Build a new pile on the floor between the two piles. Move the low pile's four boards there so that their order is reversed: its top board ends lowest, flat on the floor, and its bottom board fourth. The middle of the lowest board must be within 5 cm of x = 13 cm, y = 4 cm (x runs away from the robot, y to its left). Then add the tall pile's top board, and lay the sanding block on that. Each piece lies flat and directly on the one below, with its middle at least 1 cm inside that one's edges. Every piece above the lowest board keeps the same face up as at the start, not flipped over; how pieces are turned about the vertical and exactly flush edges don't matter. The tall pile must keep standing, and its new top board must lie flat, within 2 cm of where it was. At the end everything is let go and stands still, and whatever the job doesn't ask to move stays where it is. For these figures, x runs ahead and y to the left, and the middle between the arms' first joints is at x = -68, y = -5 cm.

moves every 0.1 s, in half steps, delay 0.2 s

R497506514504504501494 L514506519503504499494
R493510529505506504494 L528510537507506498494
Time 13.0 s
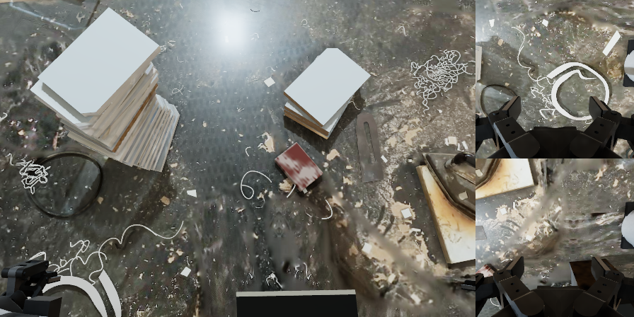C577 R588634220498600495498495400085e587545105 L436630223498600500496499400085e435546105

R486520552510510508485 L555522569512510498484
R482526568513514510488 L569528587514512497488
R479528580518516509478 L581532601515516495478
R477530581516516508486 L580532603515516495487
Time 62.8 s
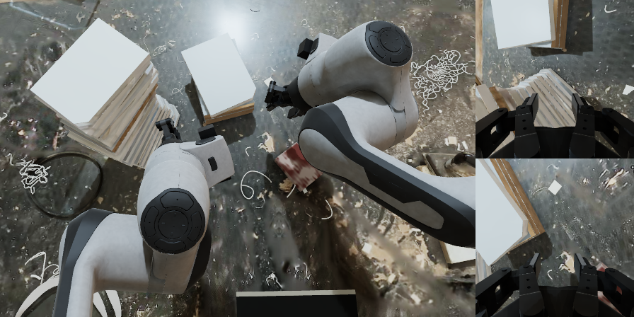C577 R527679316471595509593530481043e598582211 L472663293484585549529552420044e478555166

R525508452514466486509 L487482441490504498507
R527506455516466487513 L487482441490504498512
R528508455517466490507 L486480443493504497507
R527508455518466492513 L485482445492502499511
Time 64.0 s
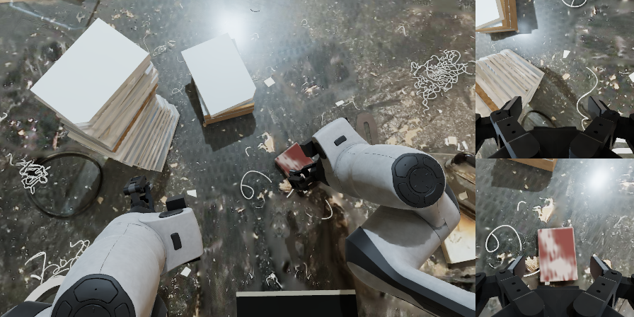C577 R542684288478594527581503558082e608563195 L465654260491594534524535409083e464543137

L497494497
R500498506 L500496500
R500500504
R500500504
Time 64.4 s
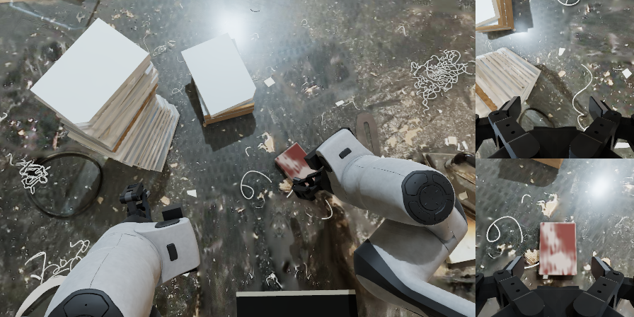C577 R543684286476593529578500563085e609561193 L465654257491594533523535409085e465544133

hold
hold
hold
hold
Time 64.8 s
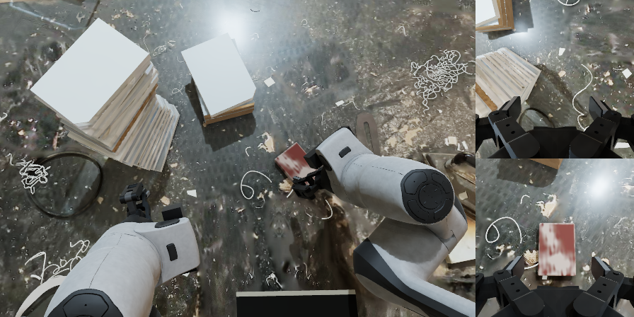C577 R543684286477593529578500562085e609561193 L465654257491594533523535409085e465544133

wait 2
R492518510
R484536519
R478558524
R480562524
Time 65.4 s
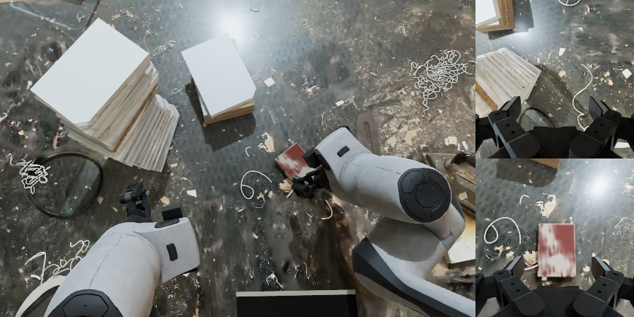C577 R543686287477593529578500562085e608563195 L465653257491594534524535409085e465544133

R492552516
R496542509
R501532503
R499532502
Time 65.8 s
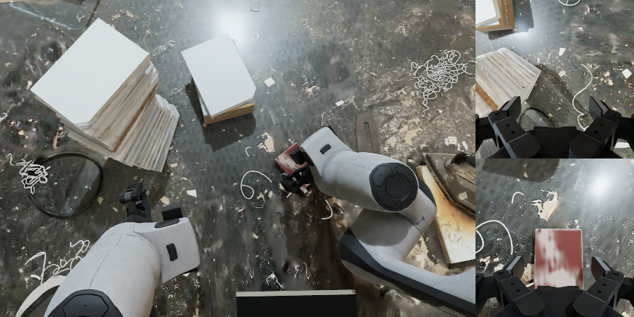C577 R539698291477593529578500562085e605571203 L465653257491594534524535409085e465544133

R499518502501500503460
R499506502501500503460
R501496503500500500460
R500496500500500500460
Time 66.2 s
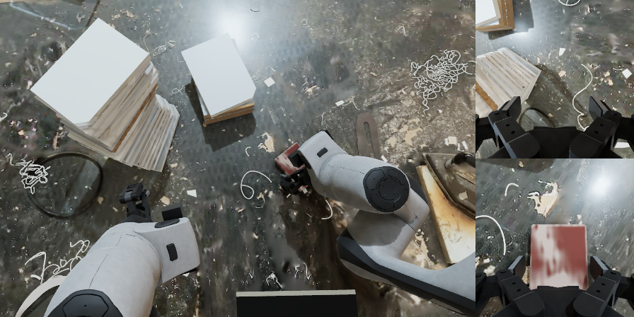C577 R539704291477593529578500562081e603574206 L465653257491594534524535409085e465544133

R500498500500500500460
R500498500500500500460
R500498500500500500460
hold
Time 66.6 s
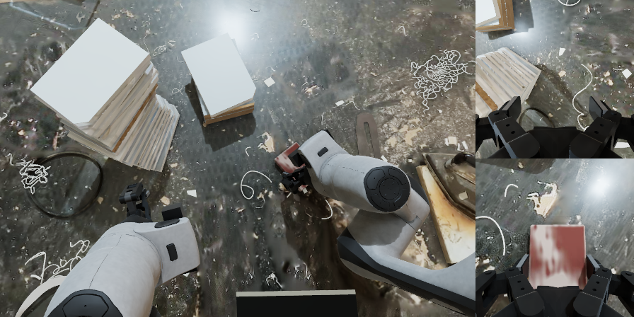C577 R539704291477593529578500562067e603574206 L465653257491594534524535409085e465544133

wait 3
R500484500
R500468500
R503444499
R503436497
R501444496
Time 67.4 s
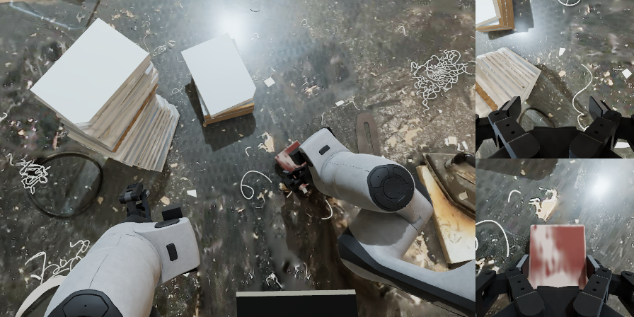C577 R539699291476593529578500562067e604572204 L465653257491594534524535409085e465544133

R501458496
R499482497
R500496500
R500504500
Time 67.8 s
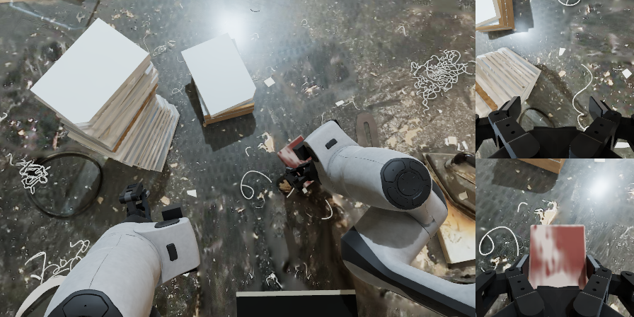C577 R539688291477593529578500562067e606566199 L465653257491594534524535409085e465544133

hold
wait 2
R490488515500502500490
R476474527
R455452549500506500490
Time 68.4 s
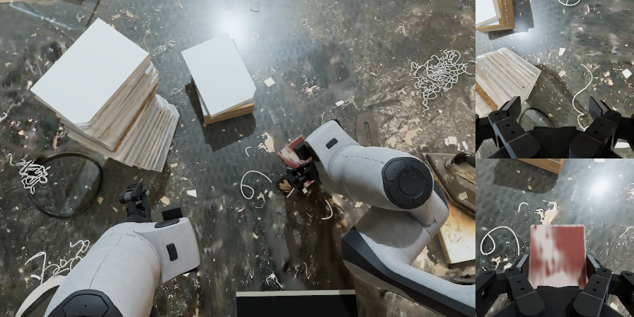C577 R539688291477593529578500562067e606566199 L465653257491594534524535409085e465544133

R444442560500508500490
R435444573498510499490
R431454578498510499490
R423474586498510499490
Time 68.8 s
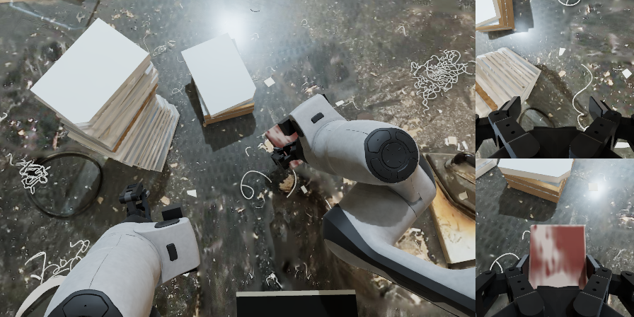C577 R530678301478592531581500559067e602567201 L465653257491594534524535409085e465544133

R422488589500512500490
R421500591500512500490
R425500593500512500490
R427502594499512497490
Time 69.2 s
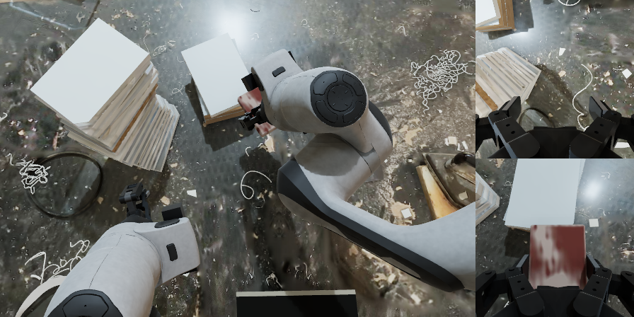C577 R514673318480593532585501553067e590577209 L465653257491594534524535409085e465544133

R425502591499510497490
R452502556
R468516543500504500490
R477528542500506500490
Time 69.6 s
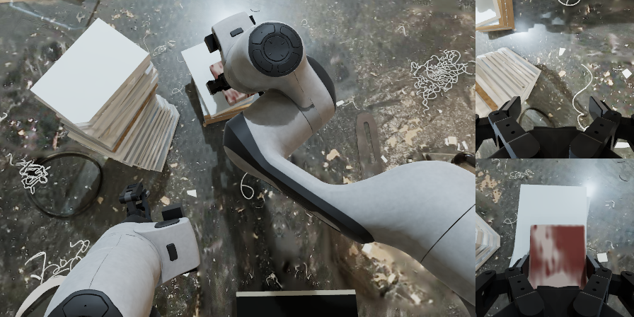C577 R498674335483593533589500547067e573596216 L465653257491594534524535409085e465544133

R475528535
R479526515
R498516506
R513518505
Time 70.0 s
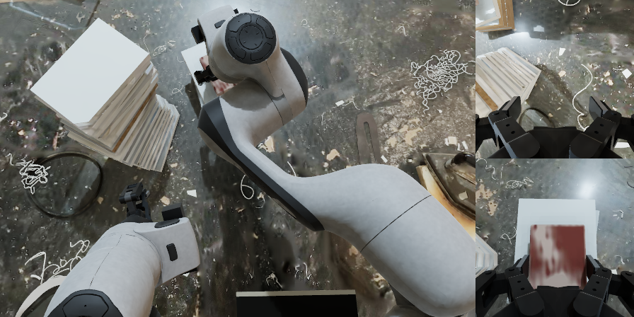C577 R493679341484593533590500544067e562612217 L465653257491594534524535409085e465544133

R506524502
R496510500502500501518
R499500502500502500518
R502500501500502500518
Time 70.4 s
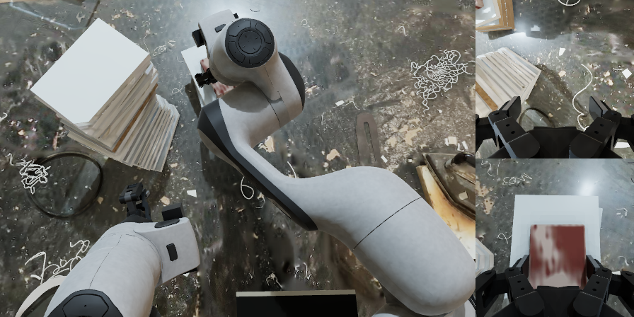C577 R493683342484593533590500544067e560615217 L465653257491594534524535409085e465544133

R502500501500500500512
hold
hold
hold
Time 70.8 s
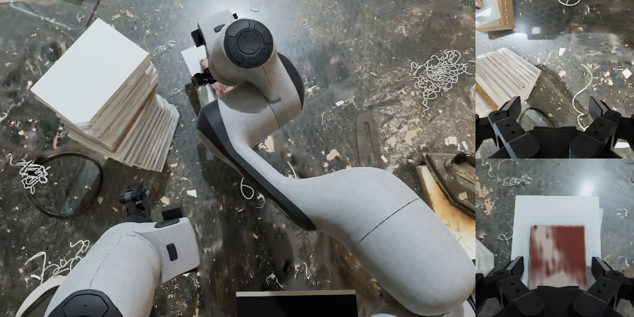C577 R493683342484593534590500544085e560616216 L465653257491594534524535409085e465544133

hold
hold
hold
hold
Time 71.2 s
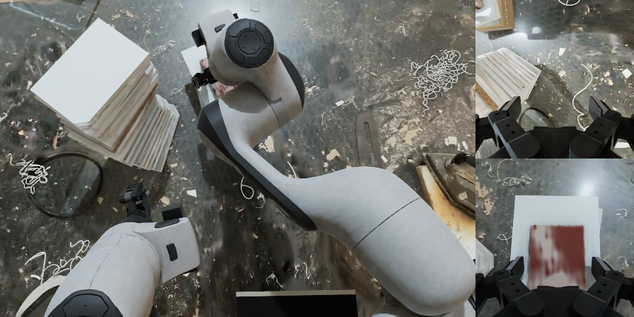C577 R493683342484593534590500544085e561614217 L465653257491594534524535409085e465544133

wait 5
R502484494
R504468491
R513442477
R518430466
R524430445
R528434434
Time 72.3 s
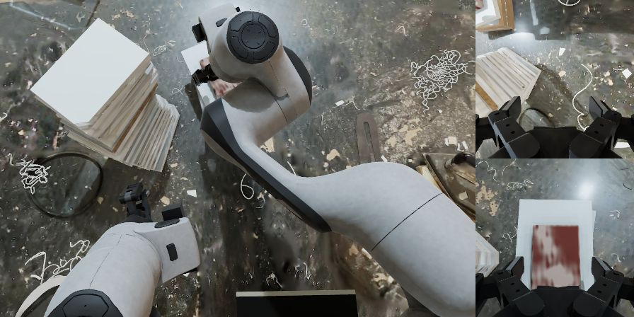C577 R495674340484593534590499544085e565604216 L465653257491594534524535409085e465544133

R531442433
R529444438
R518458453
R512470464
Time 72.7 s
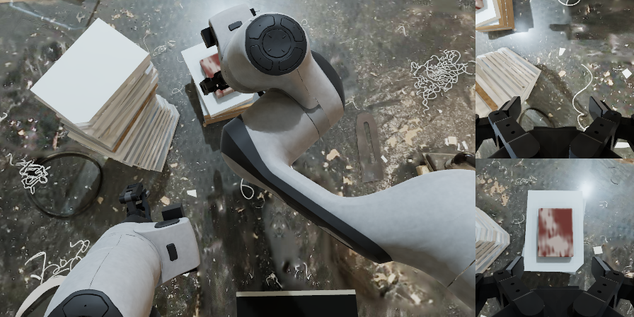C577 R501661328484593534590499544085e577582212 L465653257491594534524535409085e465544133

R503488482
R500496494
hold
R496500500
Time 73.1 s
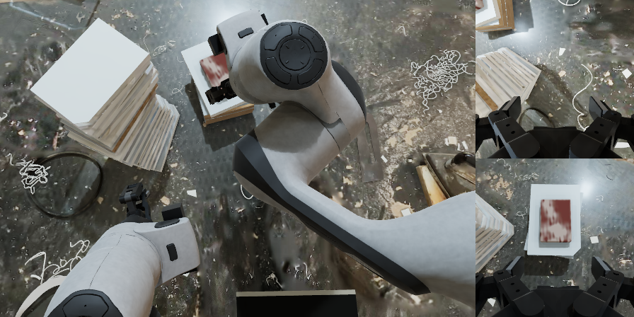C577 R504655322484593534590500544085e581573207 L465653257491594534524535409085e465544133

R496498500
hold
hold
hold
hold
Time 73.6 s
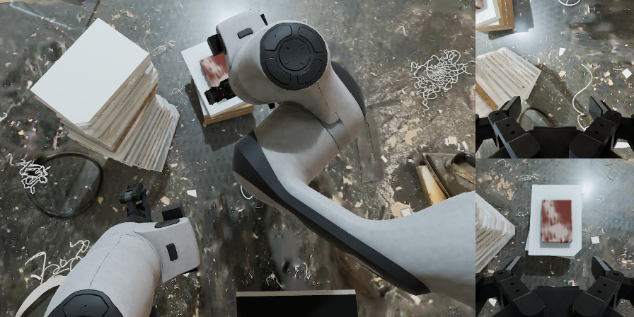C577 R503655322484593534590500544085e581573207 L465653257491594534524535409085e465544133

hold
hold
hold
hold
